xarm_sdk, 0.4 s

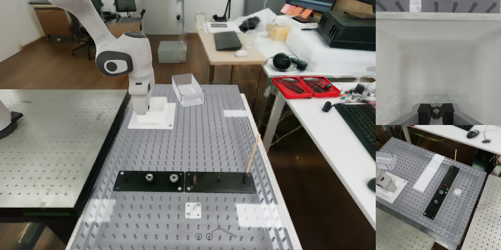R 497 248 29, 0 0 -100, 25 -97 0, 12. Camera 829 -373 504, -19 75 -63, 97 25 0
arm.set_servo_cartesian([496.9, 247.9, 29.0, 180.0, 0.0, 14.6])
arm.set_gripper_position(128)

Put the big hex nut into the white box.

arm.set_servo_cartesian([499.8, 249.0, 24.6, 180.0, 0.0, 13.5])
arm.set_gripper_position(240)
